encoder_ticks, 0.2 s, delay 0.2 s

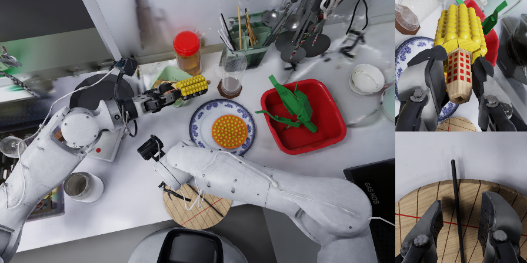R joints -7 -84 -11 -84 -9 29 69, 353 79 21, 9 13 -99, 81 -59 0, 34. L joints 57 -49 -59 -96 -8 -5 -32, 529 107 211, 58 -79 -20, -43 -51 75, 22. Camera 218 -6 841, 32 5 -95, 16 -99 0
1964,1089,1927,1089,1945,2373,2833,34,2700,1494,1372,951,1961,1993,1688,22

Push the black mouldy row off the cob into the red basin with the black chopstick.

1964,1089,1927,1086,1951,2373,2834,0,2700,1494,1372,951,1961,1993,1688,0
